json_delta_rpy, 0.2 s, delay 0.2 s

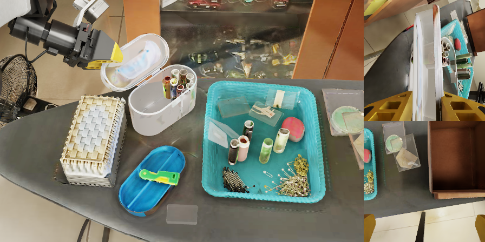R 275 -352 304, 47 1 -88, -1 -100 -1, 94. L 467 245 102, 17 -85 -50, -35 -52 78, 21. Camera -124 -1 709, 60 12 -79, 18 -98 0

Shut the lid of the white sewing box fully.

{"left": {"position": {"x": 0.7, "y": 0.5, "z": 0.4}, "grip": 0.17}}
